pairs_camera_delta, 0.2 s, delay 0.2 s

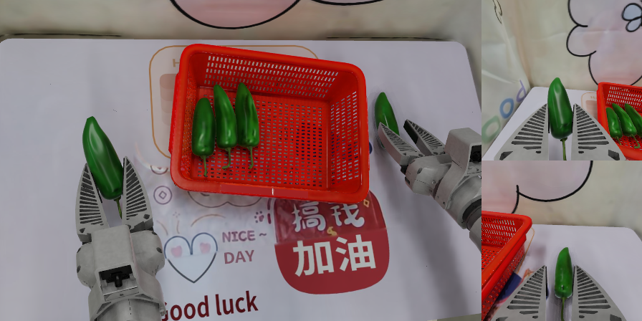R 301 -61 848, -25 -57 78, 97 -12 22, 48. L -186 16 616, -29 -75 59, 96 -19 23, 44. Camera 799, 18 -25 -95

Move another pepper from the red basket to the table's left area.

R: grip=+1 | L: position x=-96 y=+43 z=+2 rotation rx=-3.1 ry=-0.8 rz=-7.7 grip=-3
